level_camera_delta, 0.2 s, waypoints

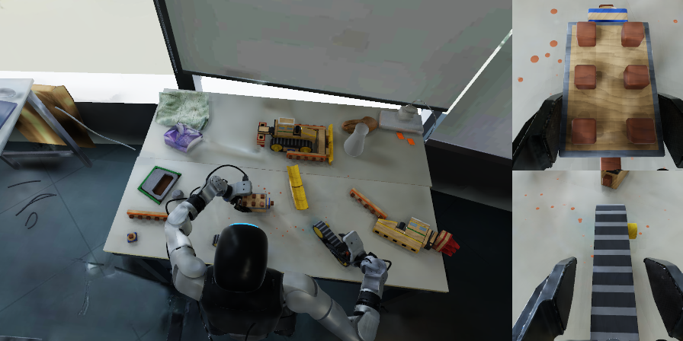R 273 1042 337, -51 51 69, 81 0 59, 52. L -20 1077 496, 71 70 -5, -6 -1 -100, 63. Camera 1107, 0 86 51, 100 0 0

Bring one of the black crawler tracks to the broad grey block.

R497501501500500500496 L501504496499501500459
